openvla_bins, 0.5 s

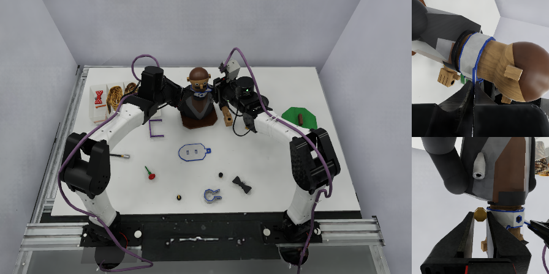R 29 -184 993, -57 -58 58, -82 48 -32, 17. L -56 -163 965, 52 -37 77, 32 -75 -58, 3. Camera 962, 3 -50 -87

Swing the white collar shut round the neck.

122 132 125 128 136 142 0 130 130 127 128 122 117 0
